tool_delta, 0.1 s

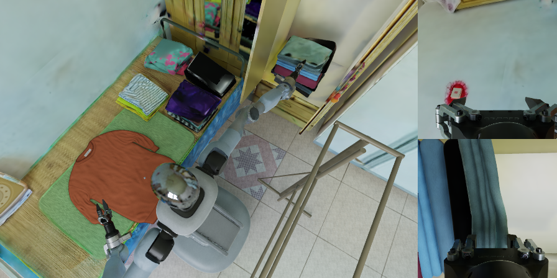R 628 1307 1092, 60 6 80, 4 -100 4, 48. L -569 1308 194, -34 -38 86, -14 93 35, 102. Camera 1613, 0 92 39, 100 0 0

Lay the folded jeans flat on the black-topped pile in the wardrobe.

R496490499502499500459 L500500500500500500501
